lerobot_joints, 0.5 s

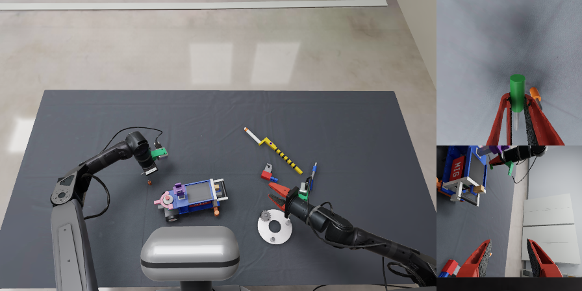R joints 26 91 -28 -66 -23 158, 353 -226 291, 65 68 -35, 39 10 91, 50. L joints -28 156 -104 11 80 10, 531 219 72, 1 -1 -100, -88 -47 0, 12. Camera 65 -30 1208, 45 -3 -89, -3 -100 2
{"right_j1.pos": 25.7, "right_j2.pos": 91.3, "right_j3.pos": -28.2, "right_j4.pos": -65.6, "right_j5.pos": -22.9, "right_j6.pos": 157.5, "right_grip.pos": 51, "left_j1.pos": -28.3, "left_j2.pos": 156.4, "left_j3.pos": -103.9, "left_j4.pos": 11.2, "left_j5.pos": 79.8, "left_j6.pos": 9.6, "left_grip.pos": 13}

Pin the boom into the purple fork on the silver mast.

{"right_j1.pos": 25.7, "right_j2.pos": 91.3, "right_j3.pos": -28.2, "right_j4.pos": -65.6, "right_j5.pos": -22.9, "right_j6.pos": 157.5, "right_grip.pos": 51, "left_j1.pos": -28.3, "left_j2.pos": 156.0, "left_j3.pos": -103.6, "left_j4.pos": 11.1, "left_j5.pos": 80.0, "left_j6.pos": 9.4, "left_grip.pos": 0}
